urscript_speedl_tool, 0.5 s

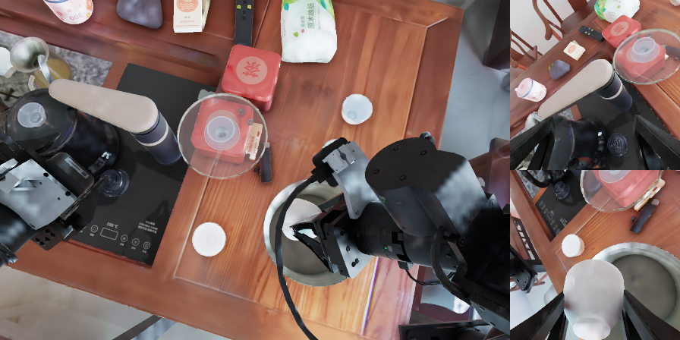R 76 445 41, -58 80 16, 72 42 55, 47. L -217 402 107, 33 54 77, 66 45 -60, 71. Camera 630, 1 97 24, 100 -1 0

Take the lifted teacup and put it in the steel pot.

speedl(in_tool([0.000, 0.014, 0.018, -0.26, -0.25, -0.14]), a=5) # right
rq_move(151) # right
speedl(in_tool([-0.062, -0.091, 0.044, 0.10, -0.18, -0.26]), a=5) # left
rq_move(68) # left
